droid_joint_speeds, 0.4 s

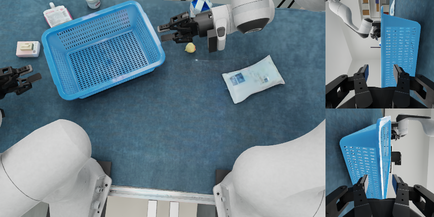R joints -23 39 29 -121 68 112 74, 473 28 109, -19 96 -20, -3 19 98, 45. L joints 42 41 24 -128 -60 69 -139, 299 428 106, 48 -88 2, 0 -2 -100, 47. Camera 1 2 804, 30 2 -95, 7 -100 0

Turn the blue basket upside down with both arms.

[0.02, 0.00, 0.02, -0.02, 0.03, 0.02, -0.01, 0.48, -0.06, -0.05, -0.03, -0.09, -0.07, 0.06, 0.00, 0.45]
